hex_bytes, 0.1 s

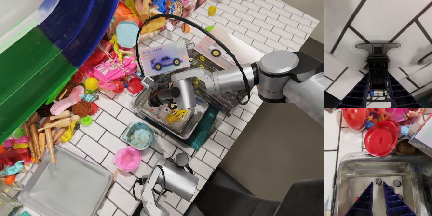R -48 727 325, -49 81 32, 55 0 84, 22. L 43 755 -28, -1 100 0, -21 0 98, 36. Camera 771, 1 94 34, 100 -1 0

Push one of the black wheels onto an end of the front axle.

7EA7FF822800800800CB0800800800800800800FFF
